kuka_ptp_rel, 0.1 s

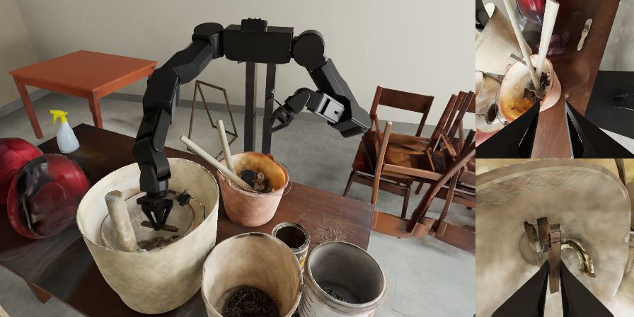R joints -78 7 104 -19 -41 45 20, 688 -151 152, 40 11 -91, 91 -16 38, 17. L joints 4 -37 -19 141 38 -37 -72, 237 100 257, 42 -60 -68, -90 -18 -40, 40. Camera 1219 214 798, -80 -20 -56, -24 97 0

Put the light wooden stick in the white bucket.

R: PTP_REL {A1 0.76, A2 -1.01, A3 0.53, A4 2.01, A5 0.71, A6 0.01, A7 -1.67}
R: GRIP(0.0)
L: GRIP(40.3)
